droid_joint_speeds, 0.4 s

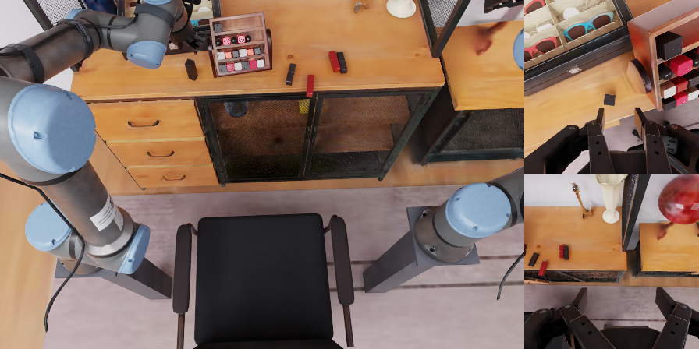R joints -71 -54 -112 -76 82 15, 375 -529 421, 48 1 -87, 2 -100 0, 87. L joints -106 -99 -111 -42 93 1, 526 200 167, 31 -3 -95, -29 -95 -6, 41. Camera -280 -5 1078, 40 1 -91, -3 -100 -2

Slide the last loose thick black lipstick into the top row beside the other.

[0.00, 0.00, 0.00, 0.00, 0.00, 0.00, 0.00, 0.14, -0.16, 0.07, -0.15, -0.17, 0.33, 0.54]
